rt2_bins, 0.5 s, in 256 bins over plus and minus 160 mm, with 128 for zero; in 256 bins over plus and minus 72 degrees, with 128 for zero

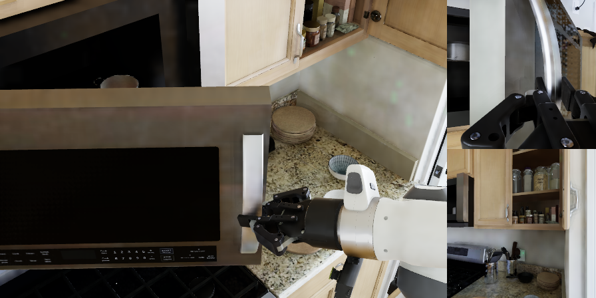R 146 573 727, 82 45 -35, -48 88 1, 23. Camera -309 922 1353, 64 -42 -65, -55 -83 0

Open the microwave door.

0 128 128 128 128 128 128 255
